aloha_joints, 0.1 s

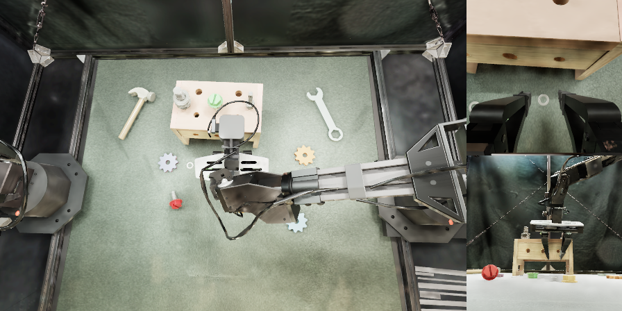R joints 3 26 4 -38 66 112, 91 -15 63, 54 3 -84, 2 -100 -2, 31. L joints -7 -50 34 3 96 -5, 0 335 260, -1 -20 -98, 100 -1 -1, 49. Camera -58 -45 645, 25 5 -97, 2 -100 -5
[-0.130, -0.868, 0.588, 0.059, 1.675, -0.083, 0.84, 0.051, 0.450, 0.069, -0.663, 1.151, 1.955, 0.53]

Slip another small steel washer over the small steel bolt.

[-0.130, -0.868, 0.588, 0.059, 1.675, -0.083, 0.85, 0.054, 0.479, 0.029, -0.659, 1.166, 1.951, 0.53]
